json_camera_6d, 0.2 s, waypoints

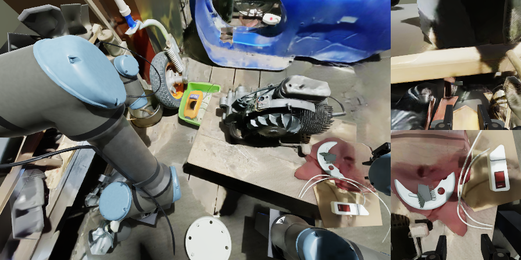R 559 131 526, 11 36 93, -18 92 -34, 42. L -484 -244 754, -82 -8 57, 32 -89 33, 31. Camera 850, -11 -38 -92
{"right": {"position": [0.559, 0.131, 0.526], "rotation": [0.977, 0.133, -0.164, -0.183, 0.922, -0.342], "gripper": 0.042}, "left": {"position": [-0.484, -0.244, 0.754], "rotation": [-0.484, -0.452, -0.749, 0.316, -0.889, 0.332], "gripper": 0.031}}

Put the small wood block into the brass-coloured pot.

{"right": {"position": [0.559, 0.131, 0.526], "rotation": [0.978, 0.134, -0.163, -0.183, 0.921, -0.343], "gripper": 0.042}, "left": {"position": [-0.468, -0.245, 0.741], "rotation": [-0.484, -0.452, -0.749, 0.316, -0.889, 0.332], "gripper": 0.000}}
